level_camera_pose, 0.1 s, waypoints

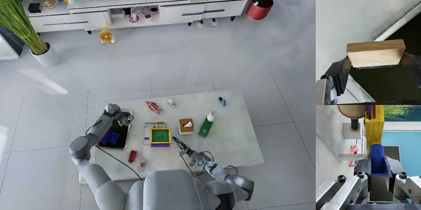R 119 1375 342, -72 -1 70, 0 -100 -1, 18. L -266 1383 484, 13 98 12, -66 17 -73, 64. Camera 1474, -1 91 42, 100 1 0
R530844336428499570500400499018 L434846371513598512434517427064

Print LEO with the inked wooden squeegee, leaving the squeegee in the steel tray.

R531844336429500570499400499000 L426850379498598520425512435023
